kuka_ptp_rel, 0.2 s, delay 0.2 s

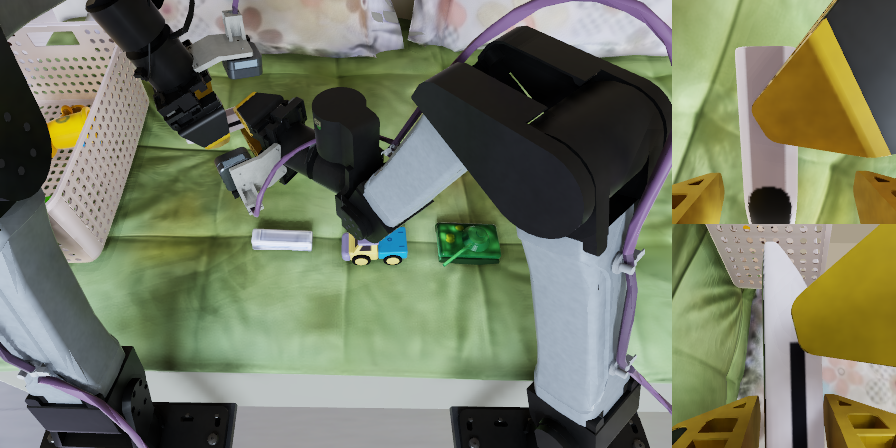R joints 40 118 49 65 -14 -93, 376 135 125, 59 81 -7, 1 8 100, 26. L joints -1 107 93 -72 19 64, 361 171 133, 5 -32 -95, -91 -40 9, 59. Camera -76 1 547, 56 2 -83, 2 -100 -1

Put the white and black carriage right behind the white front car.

R: GRIP(21.6)
L: PTP_REL {A1 0.02, A2 -0.14, A3 -0.28, A4 0.23, A5 0.01, A6 0.12}
L: GRIP(53.7)
